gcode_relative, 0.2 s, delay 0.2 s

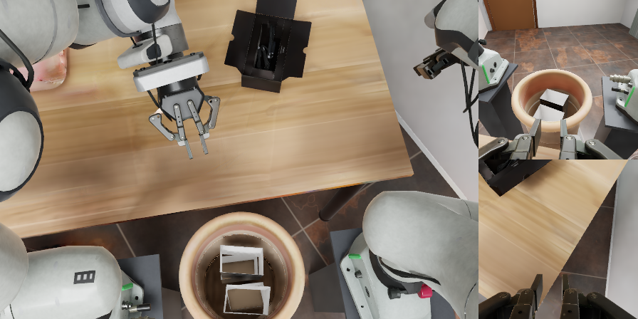R 351 -415 216, 24 17 -96, 56 -83 0, 26. L 233 58 214, -83 -15 -54, -19 98 2, 26. Camera -59 15 1013, 31 -4 -95, -13 -99 0

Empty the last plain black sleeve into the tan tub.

T1 G91 G1 X0.0 Y0.0 Z0.0 A0.0 B0.0 C0.0 S26.5
T2 G91 G1 X0.0 Y-0.4 Z0.1 A0.3 B0.2 C-0.1 S25.7
